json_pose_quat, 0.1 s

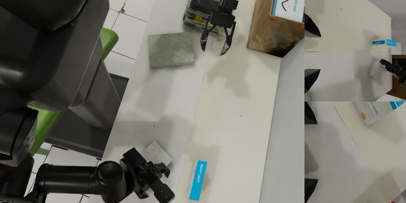R 325 -270 5, 33 -20 -92, -52 -85 0, 91. L 395 250 131, 2 -81 -58, -100 0 -3, 59. Camera 297 -231 969, -8 27 -96, 96 28 0
{"right": {"position": [0.325, -0.270, 0.005], "rotation": [0.051, 0.944, -0.266, 0.189], "gripper": 0.091}, "left": {"position": [0.395, 0.250, 0.131], "rotation": [0.312, 0.625, -0.632, 0.335], "gripper": 0.059}}

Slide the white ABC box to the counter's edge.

{"right": {"position": [0.295, -0.260, 0.002], "rotation": [0.052, 0.946, -0.263, 0.185]}, "left": {"rotation": [0.312, 0.625, -0.633, 0.334], "gripper": 0.060}}
